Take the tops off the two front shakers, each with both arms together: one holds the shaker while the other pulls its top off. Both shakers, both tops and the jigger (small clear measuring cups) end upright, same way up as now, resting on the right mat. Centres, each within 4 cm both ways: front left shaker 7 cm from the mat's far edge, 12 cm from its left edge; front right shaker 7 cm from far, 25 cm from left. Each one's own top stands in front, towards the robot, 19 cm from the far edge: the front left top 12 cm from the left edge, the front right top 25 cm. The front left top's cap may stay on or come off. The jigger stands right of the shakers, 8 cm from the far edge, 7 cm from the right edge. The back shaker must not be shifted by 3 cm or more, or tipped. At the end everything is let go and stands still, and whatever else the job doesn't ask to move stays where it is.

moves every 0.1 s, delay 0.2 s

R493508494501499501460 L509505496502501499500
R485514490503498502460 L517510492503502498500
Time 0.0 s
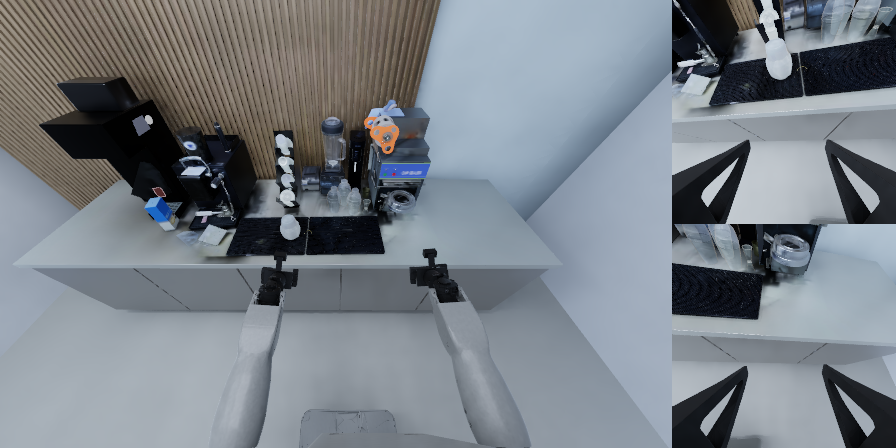C547 R593685360509562578599486500089e584656207 L449689359493562578599514498089e457656207 E500547

R479522484504497503476 L526517486504503498500
R474527480503497504500 L531520483504504497500
R475528480503497504500 L529521483504503497500
R476526481503497503500 L526520484504503498500
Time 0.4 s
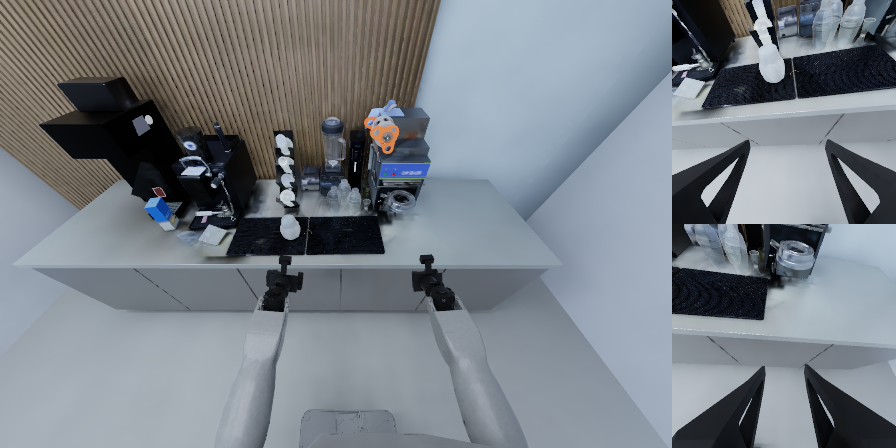C547 R587691355505557582599488502049e582656202 L458692356498556583599511495089e459656203 E500547

R476526481503497503500 L528519485504503498500
R476526481504497504500 L529519484504504498500
R483518487502498503500 L519515488503502498500
R483519486502498503500 L518515488503502498500
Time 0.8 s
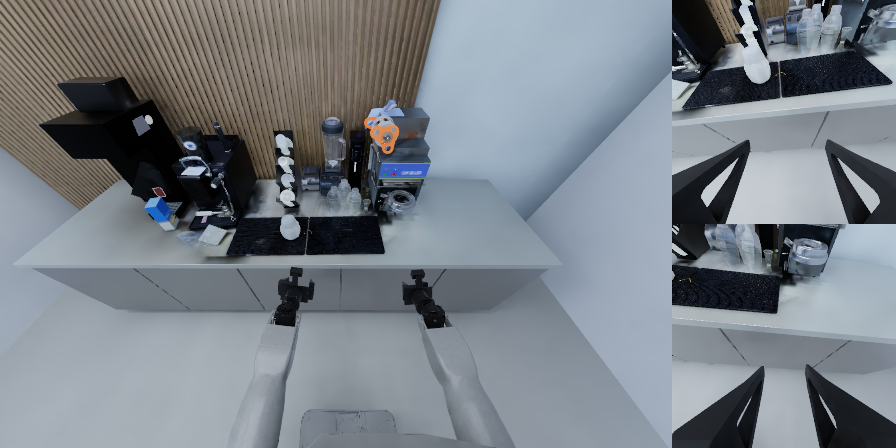C547 R578700348499552586599492506049e579655195 L469698351504550587599508491089e462656196 E500547

R479520485504498503500 L522515487504503498500
R476523483504497503500 L529518485504504498500
R482521485501498502500 L521516487502502498500
R485518487501498503500 L520516487503502498500
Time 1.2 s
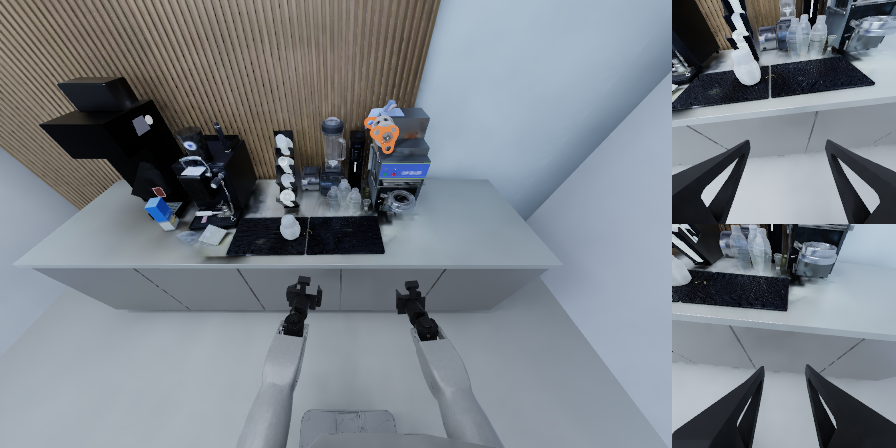C547 R572706344495548588599495508049e577655191 L476702348508544589599506488089e465655193 E500547

R483517488503498503500 L523515487505503498500e499499492
R479519486504498503500 L530519484505504498500e499499493
R482519487502498502500 L531521482504504498500
R486516488501499502500 L527522482504503498500
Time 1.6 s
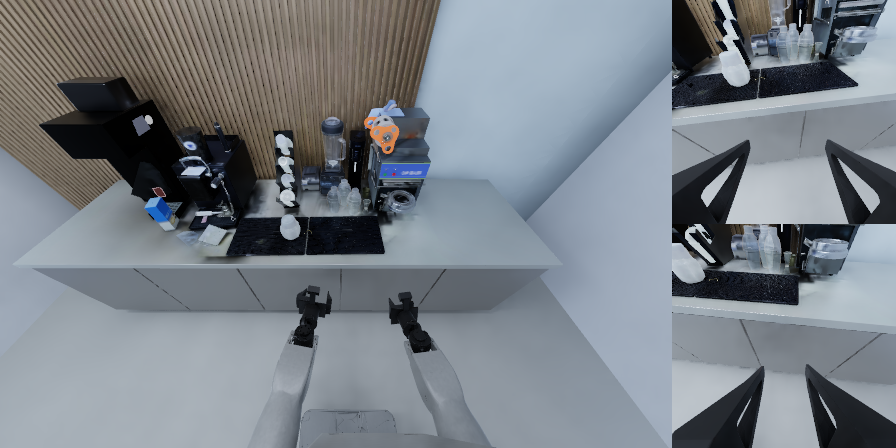C547 R564714338490543590599498512049e575654187 L489707342514537592599504484089e467655190 E500547

R490510493502499502500 L526520484505503498500
R495505497 L532519485505504498500
R498502500 L533520484505504497500e502500501
R498499502e506501502 L529519485505503497500e500501503
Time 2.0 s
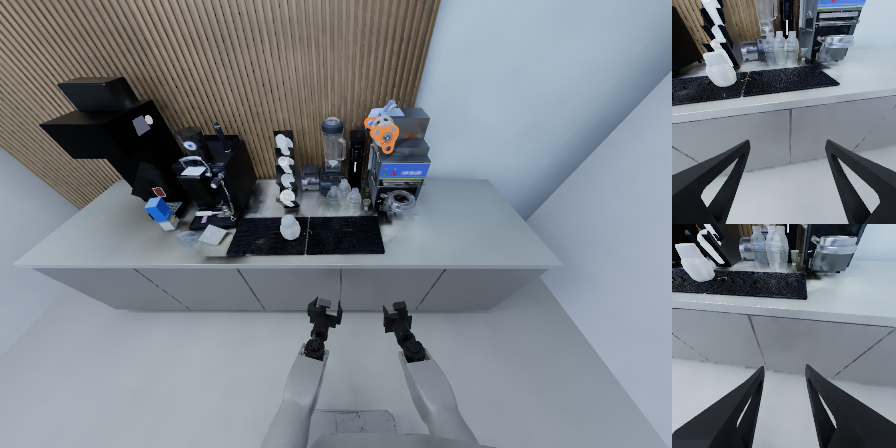C547 R560720334488542590599500513049e574654185 L500715336519529594598502480089e469654188 E500547

R498498502e506501502 L517513491502503499500
L508509495502501500500
R503499502 L510506496504501499500
L515509493503502499500
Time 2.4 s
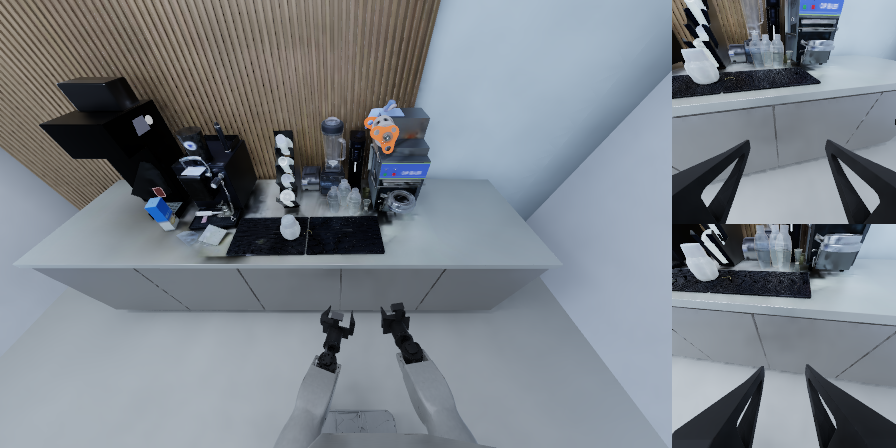C547 R558720333487542590599500514049e575654185 L509720331523525594597500476089e470654188 E500547

L516509493502502499500e498501505
L513507495502502499500e495501505
L506504498
L498504500
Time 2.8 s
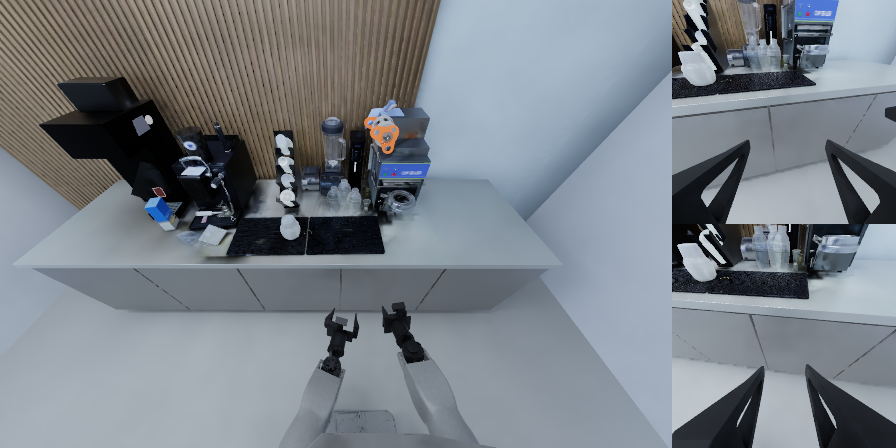C547 R559720334487542590599500514049e575654185 L515723329525520595597499474089e471654189 E500547

Re503500500 L498503499e490501504
L503503498501501500500
L503503498
L501505498501500500500
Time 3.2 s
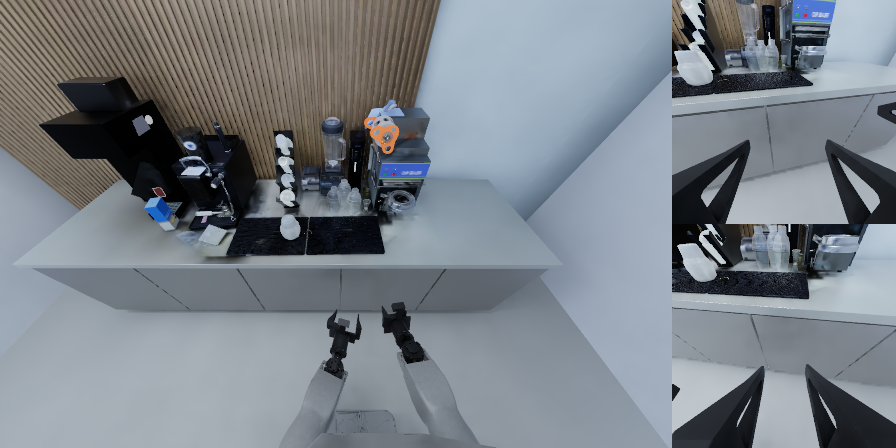C547 R559720334487542590599500514049e575654185 L517724328526519595596499473089e469655191 E500547

L505504497502501500500
L504504498
L503502500
hold
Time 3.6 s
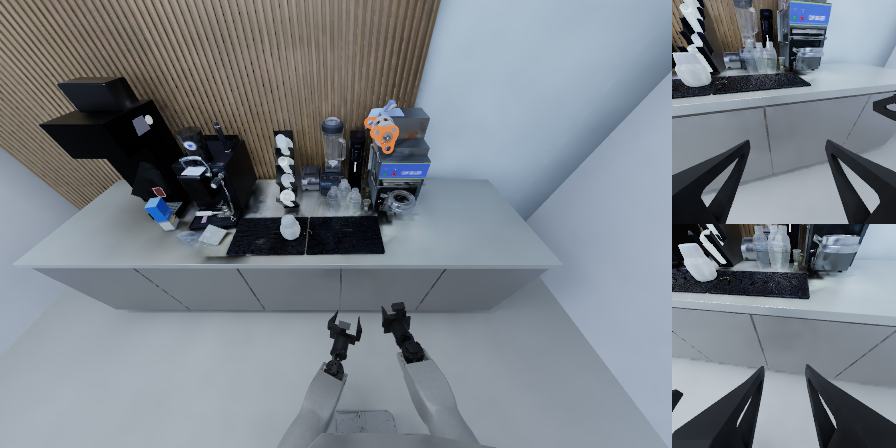C547 R559720334487542590599500514049e576654185 L517726327527517595596500473089e468655192 E500547

hold
hold
B505500499
B510500499
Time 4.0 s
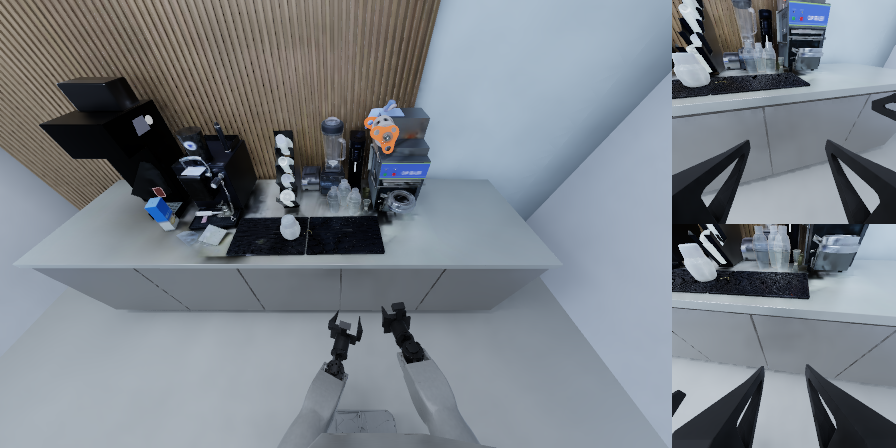C547 R559720334487542590599500514049e576654186 L518725327527517595596500473089e469655193 E500547

B515500500
B518500500
B520500500
B520500500
B520500500
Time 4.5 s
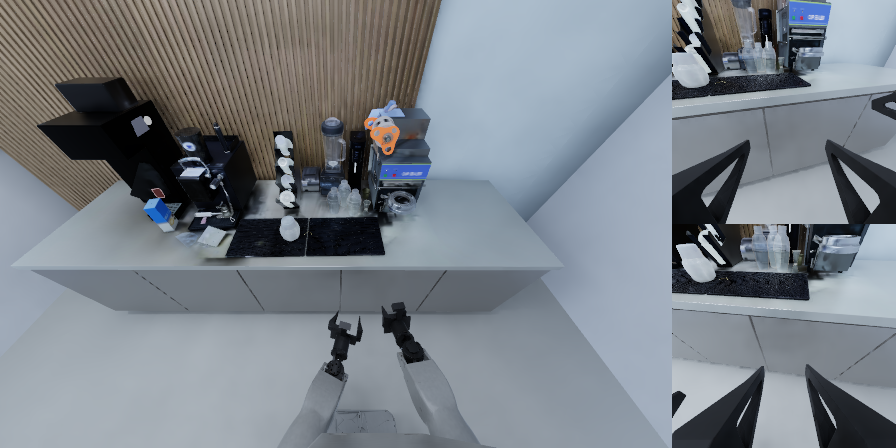C547 R555717337487542590599500514049e571651189 L513723331527517595596500473089e465652196 E500547

B520500500
B520500500
B520500500
B520499500
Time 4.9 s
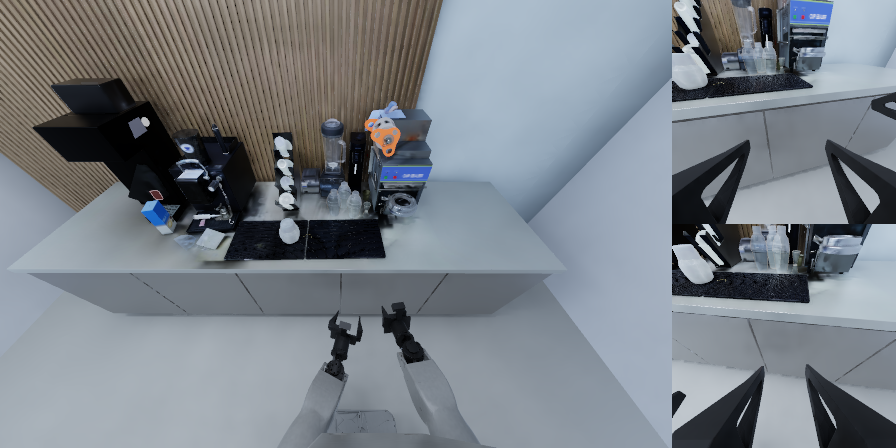C547 R553719336487542590599500515049e571653188 L512724329526517595596500474089e464654194 E500547

B520499501
B520499500
B520499500
B520499500
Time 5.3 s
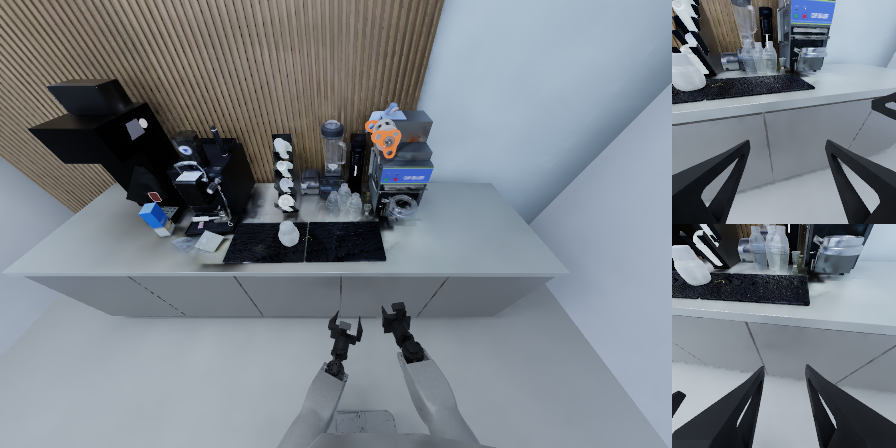C546 R554717334487542590599500515049e571651186 L512723328526517595596500473089e464652192 E500547

B520499500
B520499500
B520499500
B520499500
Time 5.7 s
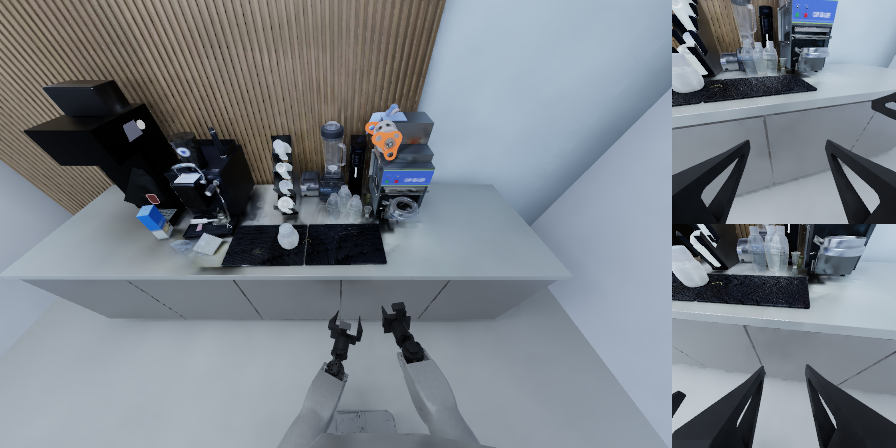C546 R555717338487542590599500514049e572651190 L513723332527517595596500473089e465653196 E500547

B520499500
B519499500
B519499501
B519499500
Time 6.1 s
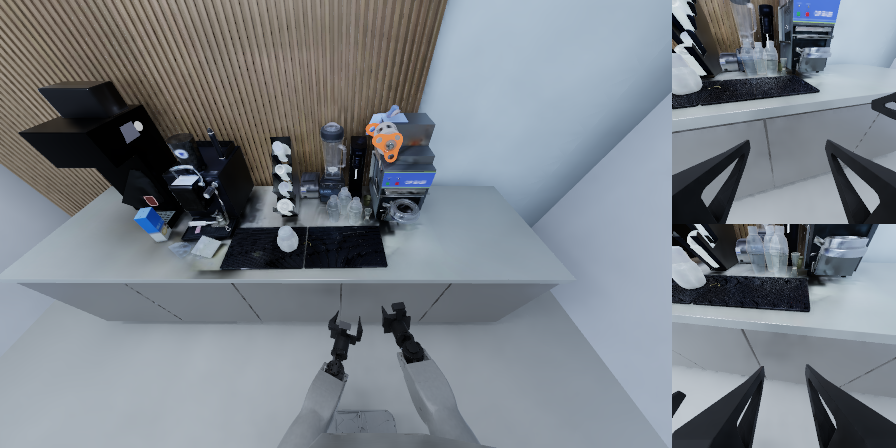C547 R556718337487542590599500515049e573652188 L514723330526517595596500473089e466653194 E500547

B520499500
B520499500
B520499500
B520499500
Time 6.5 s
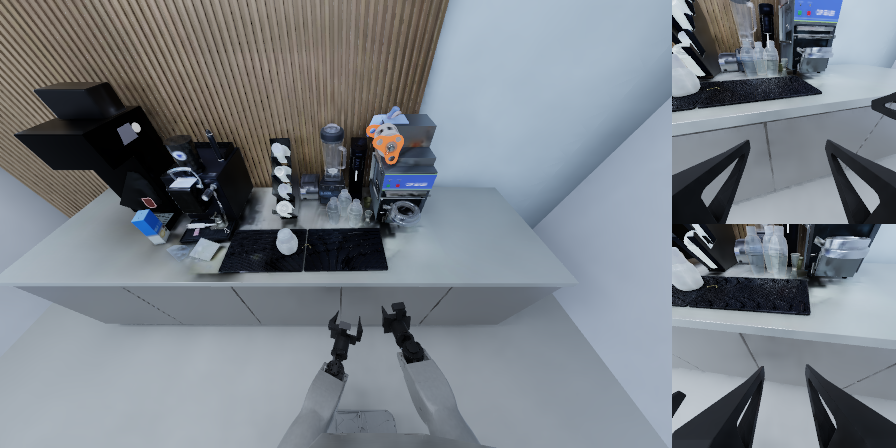C547 R559721339487542590599500514049e577655190 L518727332526517595596500473089e470656196 E500547

B520499500
B520499500
B520499500
B520499500
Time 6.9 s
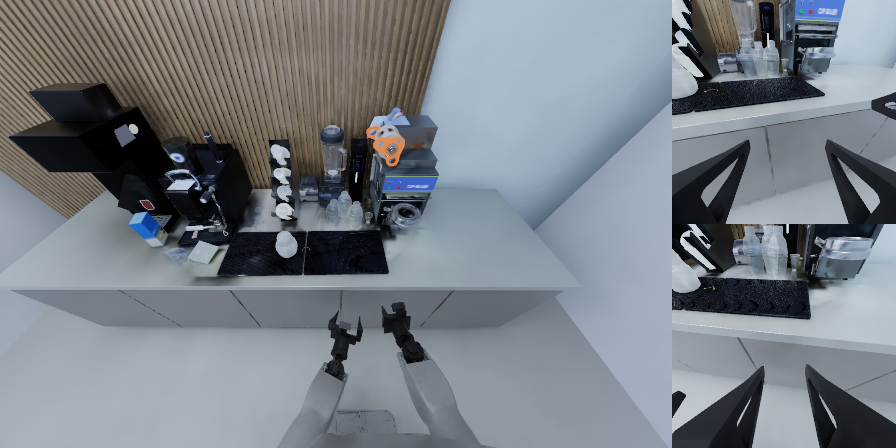C547 R553719335488542590599500513049e568653187 L511725329527517595596500472089e462655194 E500547

B520499501
B520498500
B520498500
B520498500
